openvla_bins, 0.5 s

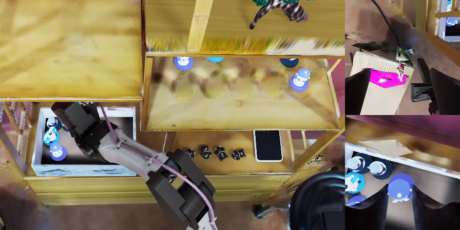R -246 9 1174, -29 -39 88, 95 -26 19, 32. L -488 19 898, -6 -2 100, 100 2 6, 87. Camera 1166, 9 -44 -90

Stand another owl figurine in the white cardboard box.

123 133 145 128 128 128 42 128 128 128 128 128 128 255
